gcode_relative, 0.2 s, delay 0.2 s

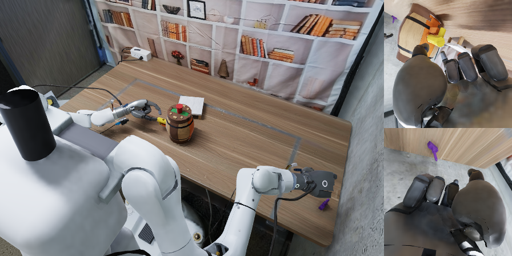R 433 -627 169, 61 -6 -79, 8 100 -1, 32, tips -61 -143 232, -60 -187 231, -28 -136 138, -7 -141 132, 7 -152 120. L 484 126 86, 6 -87 -49, 100 6 0, 33, tips -66 145 221, -65 189 221, -32 148 125, -15 158 120, 5 162 111. Camera -231 -439 965, 60 31 -73, 46 -89 0

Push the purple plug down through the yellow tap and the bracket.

T1 G91 G1 X-10.0 Y-15.9 Z-22.3 A0.0 B-0.2 C-4.1 S31.9
T2 G91 G1 X0.0 Y0.0 Z0.0 A0.0 B0.0 C0.0 S36.4
